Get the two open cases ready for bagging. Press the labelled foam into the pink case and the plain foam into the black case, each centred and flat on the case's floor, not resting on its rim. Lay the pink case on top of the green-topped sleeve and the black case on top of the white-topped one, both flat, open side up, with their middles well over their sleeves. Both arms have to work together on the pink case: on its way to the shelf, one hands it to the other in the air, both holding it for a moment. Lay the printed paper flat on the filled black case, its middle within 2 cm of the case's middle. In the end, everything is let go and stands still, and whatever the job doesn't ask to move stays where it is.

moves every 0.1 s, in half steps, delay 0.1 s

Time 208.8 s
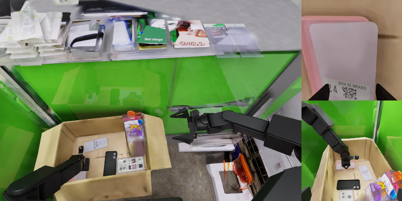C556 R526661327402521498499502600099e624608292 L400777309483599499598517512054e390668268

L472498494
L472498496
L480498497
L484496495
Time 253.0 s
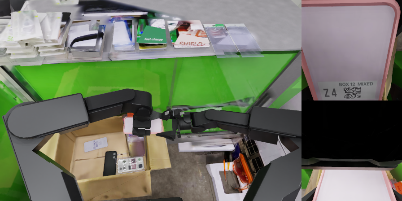C556 R510662328403525500500499600077e610602301 L494661327494600499501499400089e430588294

L480482501
L460462499
R522500499 L438468504e467466456
R546500503 L419480511504494498500e457470453
R554500503 L423496509502492502500
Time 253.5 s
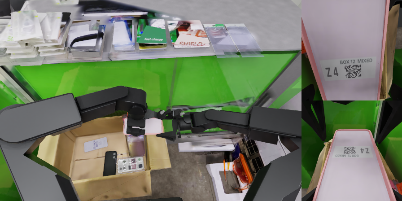C556 R512662327403525498498500600078e612602300 L485656326493600499498499400090e426586290

R561496510 L433514508
R560484506500504500500 L431530510
R564478508502508502500 L427540507
R548484507502508502500 L446536503
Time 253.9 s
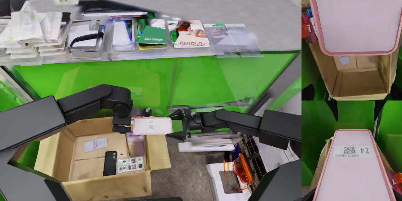C556 R522661328403525500500501600078e618603295 L475658329494600501500501400090e419586286

R542474505500512500500 L450536503
R544456501500516500500 L443538506
R554434499502518504500 L429550508
R535456490500510504500 L446540505
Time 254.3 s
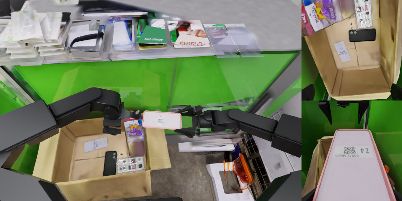C556 R531655331404525511511499599078e626601287 L465664329494600501498501400090e412591285

R527460488500512502500 L451538509498496502500
R531452488498516502500 L445542515
R541428487502520506500 L433554514
R529450490502514504500 L445542511498494500500
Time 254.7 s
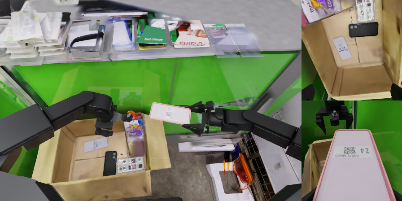C556 R539646333406525523524500597078e632599276 L456671331493600501497501400090e407596284

R525458484500510502500 L453542511
R529454488498516502500 L453550517502498504500
R541430493504520504500 L441564514
R525450488502512504500 L455544511e474548498
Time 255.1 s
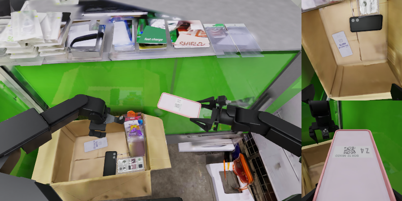C556 R546636334410524536537500593078e638598266 L447681333491600501497500400090e403603284

R525458492500512504500 L457544513500496502500e478548499
R530458494498516502500 L461550520
R542436499504520504500 L451562517500496502500
R526452494504510504500 L459544511
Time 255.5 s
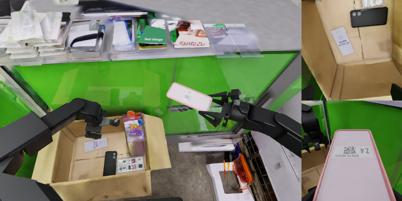C556 R553627336415524548549500587078e642599257 L440691335489599501496500400090e400611285

R524458496502510502500 L461542512500496502500
R534456506500516502500 L457550517
R544434509506520504500e516520463 L449566517500496502500e488556503
R530454504504512502500e513518477 L457548511e490542501
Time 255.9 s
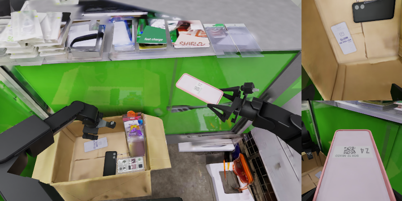C556 R560619338422524557559501581078e645601250 L434700338488599501494501400090e399617286

R532448508506512504500 L463546512500494500500
R543444517504518502500 L457552515502498504500
R553430521506522504500 L453564517
R535444512506514504500 L468552506498498504500
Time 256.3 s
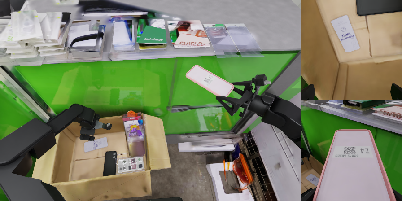C556 R568612342429525566568501573077e646602247 L427710340486599502494501400090e398625287

R533452512506510502500 L473548510
R537454516504514502500 L473554516
R547440523506518502500 L469574512498496502500
R527452512506510502500 L482552507
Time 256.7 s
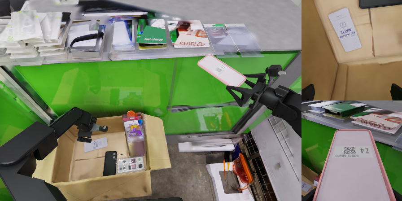C556 R577604347438524575577501563077e646602245 L419723342485599502495501400090e398632288

R521458509504508502500 L493548512
R523460511502510500500 L493558518502502500500
R529448516506512500500 L489578511
R514458507506506500500 L494556502
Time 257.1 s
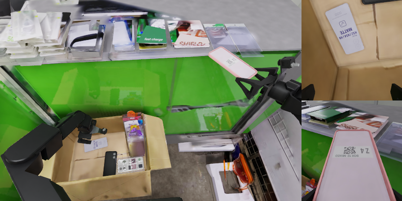C556 R583600350444523579582502557077e646601244 L417731343485599502494501400090e400637290

R510466505504504500500 L496550506
R510468505504506498500 L497560514
R515458509504508498500 L499578508
R510462505504504498500 L502586502
